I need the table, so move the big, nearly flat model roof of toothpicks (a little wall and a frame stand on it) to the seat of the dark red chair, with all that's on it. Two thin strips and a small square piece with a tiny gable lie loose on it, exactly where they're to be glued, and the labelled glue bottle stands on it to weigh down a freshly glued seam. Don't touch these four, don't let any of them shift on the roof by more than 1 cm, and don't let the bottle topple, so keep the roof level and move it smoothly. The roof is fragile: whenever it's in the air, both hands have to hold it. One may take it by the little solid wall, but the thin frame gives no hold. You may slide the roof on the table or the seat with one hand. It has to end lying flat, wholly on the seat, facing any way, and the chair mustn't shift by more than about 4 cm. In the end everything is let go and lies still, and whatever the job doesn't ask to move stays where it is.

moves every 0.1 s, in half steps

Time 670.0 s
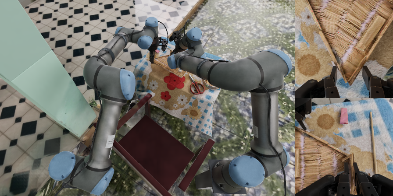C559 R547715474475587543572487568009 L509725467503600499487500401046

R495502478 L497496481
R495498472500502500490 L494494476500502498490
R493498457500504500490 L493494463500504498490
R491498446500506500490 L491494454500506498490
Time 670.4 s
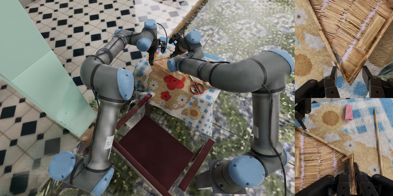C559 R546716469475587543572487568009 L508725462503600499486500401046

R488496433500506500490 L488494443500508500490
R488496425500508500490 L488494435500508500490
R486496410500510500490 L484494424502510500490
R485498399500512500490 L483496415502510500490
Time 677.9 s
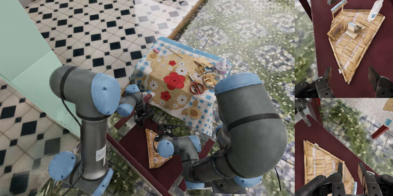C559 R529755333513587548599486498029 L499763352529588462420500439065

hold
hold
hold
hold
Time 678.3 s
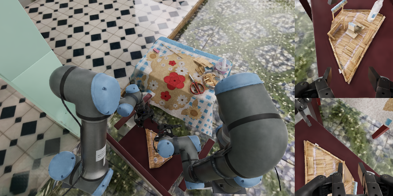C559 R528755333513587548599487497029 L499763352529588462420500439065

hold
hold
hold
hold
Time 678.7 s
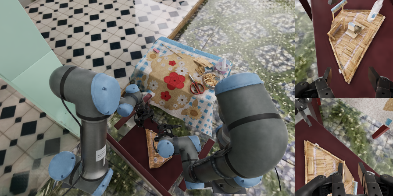C559 R528755333513587548599487497029 L499763352529588462420500439065

hold
hold
hold
hold
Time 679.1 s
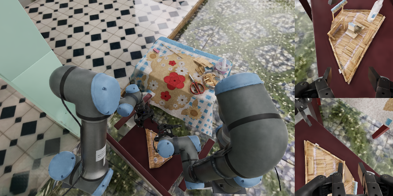C559 R528755333513587548599487497029 L499763352529588462420500439065

done
